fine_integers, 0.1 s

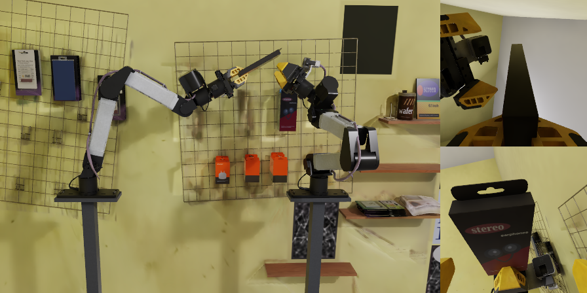R 83 -260 627, 24 79 56, 95 -7 -31, 93. L 77 -135 616, 7 -87 49, 16 50 85, 11. Camera -1370 -4 667, 98 -4 -21, -3 -100 1
8298,-25963,62696,-9586,-4530,-13571,9304,7693,-13494,61579,10444,1515,-1124,1088

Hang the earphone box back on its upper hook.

7802,-26344,64087,-9196,-4587,-14053,9400,7796,-13494,61405,10394,2211,-2395,330
